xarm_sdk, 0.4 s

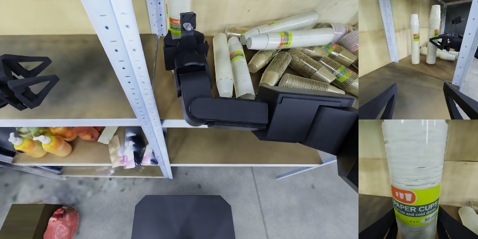R 616 24 159, 98 17 10, 17 -98 1, 47. L 497 326 144, 57 -82 1, -82 -57 0, 67. Base. Camera 217 23 406, 49 0 -87, 0 -100 0
right.set_servo_cartesian([616.3, 23.6, 158.9, 8.8, -84.4, -178.9])
right.set_gripper_position(402)
left.set_servo_cartesian([496.8, 325.7, 144.0, -28.9, -89.5, 153.7])
left.set_gripper_position(573)
base.move(0.0, 0.0, 0.0)

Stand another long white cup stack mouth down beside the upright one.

right.set_servo_cartesian([619.2, 23.7, 152.1, 14.8, -84.5, -184.9])
right.set_gripper_position(308)
left.set_servo_cartesian([496.8, 325.6, 143.8, -19.7, -89.5, 144.6])
left.set_gripper_position(580)
